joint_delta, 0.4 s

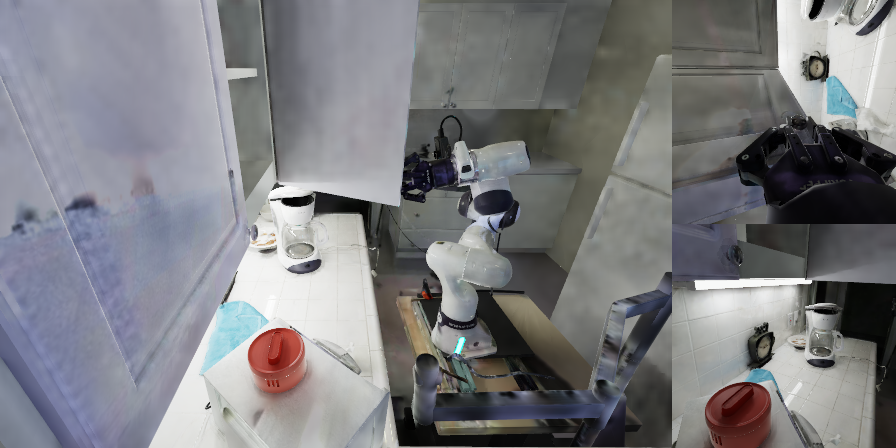R joints 56 -91 0 -157 -65 107 -30, 282 33 715, 96 -12 -25, -25 4 -97, 32. Camera 454 827 999, -3 -89 -45, -100 4 0

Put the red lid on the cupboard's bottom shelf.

R502472558511552440480556
